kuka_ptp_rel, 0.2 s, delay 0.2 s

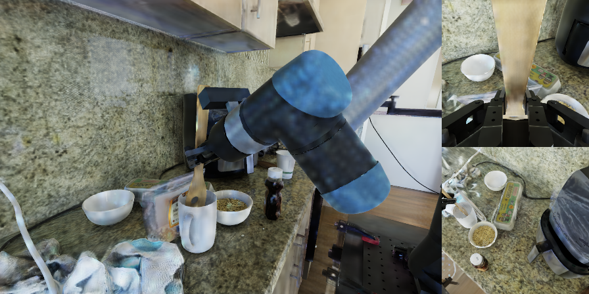R joints -157 -81 135 -194 -125 26, 482 192 217, 80 -29 -53, -34 -94 0, 21. Camera 212 534 357, 52 -82 -25, -84 -54 1

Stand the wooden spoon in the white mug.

PTP_REL {A1 0.19, A2 1.71, A3 0.04, A4 -2.49, A5 -0.39, A6 -0.29}
GRIP(0.3)
